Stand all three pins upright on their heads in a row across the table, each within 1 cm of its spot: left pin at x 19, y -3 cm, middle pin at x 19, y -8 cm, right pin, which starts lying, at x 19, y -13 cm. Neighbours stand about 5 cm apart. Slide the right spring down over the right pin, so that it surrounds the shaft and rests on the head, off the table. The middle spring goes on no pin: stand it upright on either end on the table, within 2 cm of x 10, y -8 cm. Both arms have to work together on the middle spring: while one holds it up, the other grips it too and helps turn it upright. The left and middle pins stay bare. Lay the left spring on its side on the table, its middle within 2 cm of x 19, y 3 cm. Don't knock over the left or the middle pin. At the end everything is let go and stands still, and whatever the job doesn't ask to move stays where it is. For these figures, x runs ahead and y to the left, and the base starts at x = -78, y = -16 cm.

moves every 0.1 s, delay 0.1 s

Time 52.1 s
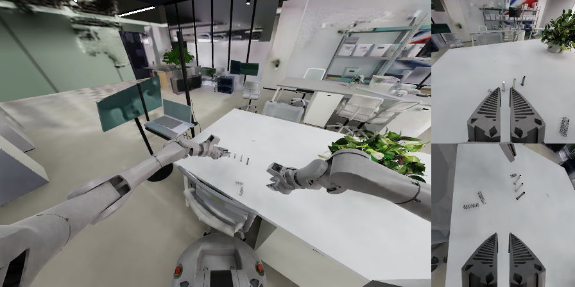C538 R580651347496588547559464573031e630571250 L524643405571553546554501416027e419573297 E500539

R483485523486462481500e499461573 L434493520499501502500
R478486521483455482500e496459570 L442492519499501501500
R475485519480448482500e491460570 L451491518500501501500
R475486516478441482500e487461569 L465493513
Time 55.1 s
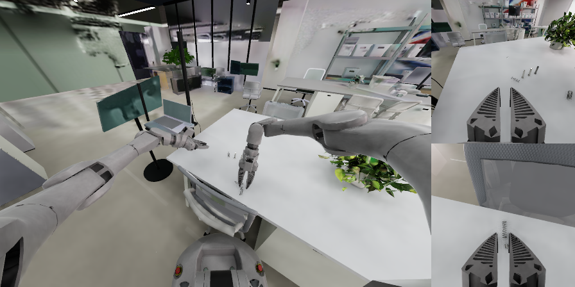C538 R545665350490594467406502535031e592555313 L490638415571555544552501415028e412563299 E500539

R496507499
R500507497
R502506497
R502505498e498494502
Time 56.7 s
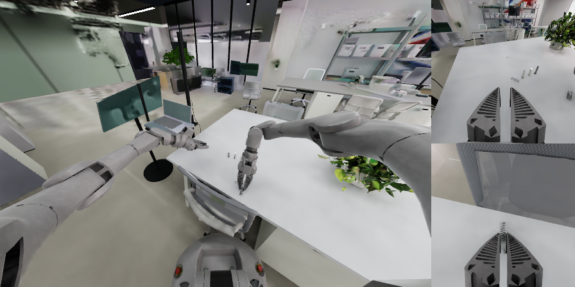C538 R543669350488594467407501536015e591555313 L490638415571555544552501415028e412563299 E500539

R502503500500500499491
R502503499500500500495
R502503499500500500495
R502503500500500499495
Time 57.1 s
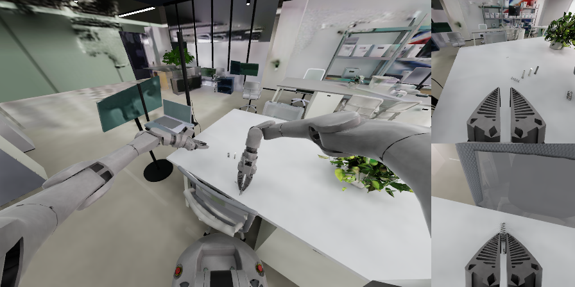C538 R543669350488594467407501536013e591555313 L490638415571555544552501415028e412563299 E500539

R502503500
R502503499
R503503499
R503503499
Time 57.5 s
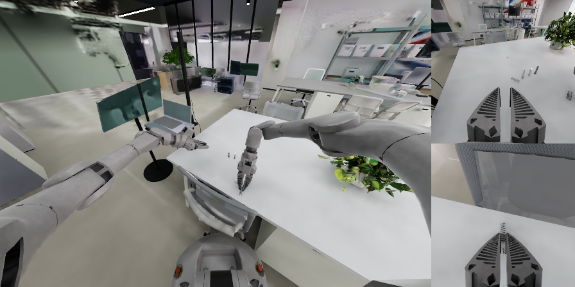C538 R543669350488594467407501536013e591555313 L490638415571555544552501415028e412563299 E500539

R503503499
R503503499
R503497499 L505502497500502500500
R503491499 L510503494500503500500
R502475501 L522506487500505500500
R502463502 L532508481500507499500
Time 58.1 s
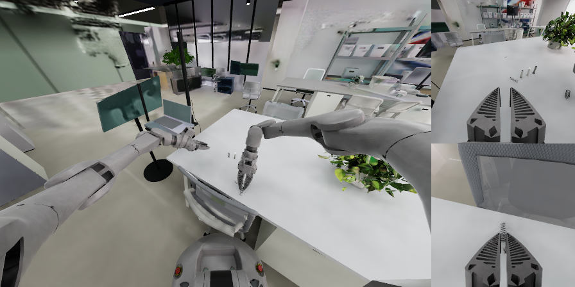C538 R543666349489594467407501535013e593552313 L493639414572555542550501413028e413563299 E500539

R507459515511498498490e530446498 L544512472500510498500
R512460527522495497490e541434490 L551514468500511498500
R513463542532493496490 L554514467500511498500
R516474547537492496490 L553513467500511498500
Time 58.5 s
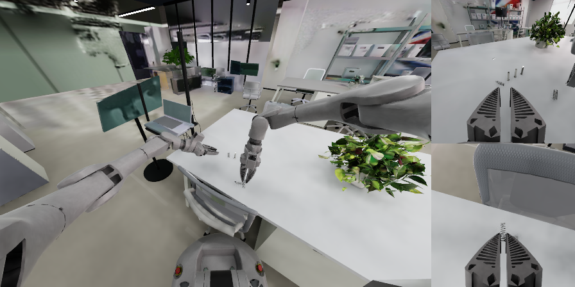C538 R547652356494599486405498530013e605535310 L510643403578554532538500407028e417567300 E500539

R515481546538492496490 L543511473500509498500
R513484545538492496490 L533509479500507498500
R512486543538492496490e530515467 L523507486500505499500
R511487541537492497490e525525470 L516505490500503499500
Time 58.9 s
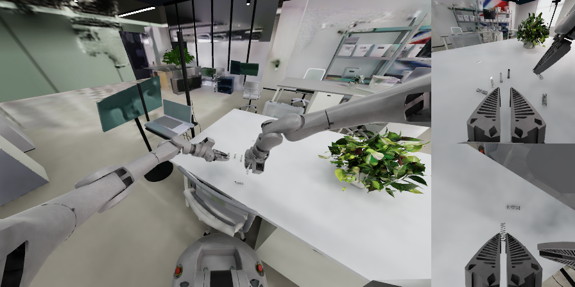C538 R554645376499592540401493514013e619527298 L526647394582552523527500404028e423570302 E500539

R515493534534493497490 L510503494
R508497519521496498490 L504503496
R509498520522495498490 L503503497500501500500
R511495530528493496490 L503503499
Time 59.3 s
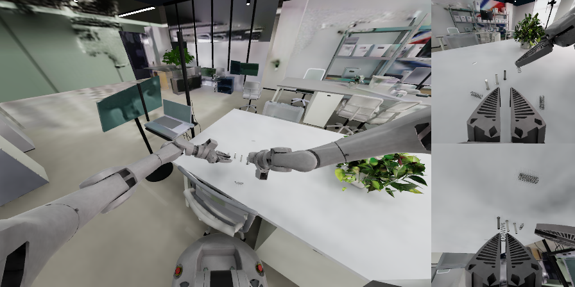C538 R558639390497566575400495501013e625536290 L530648391583551521524500403028e425571302 E500539

R515503526527494496490 L503502499
R509508517519496497490
R507514507511498498490
R500511503505498500490e495520498
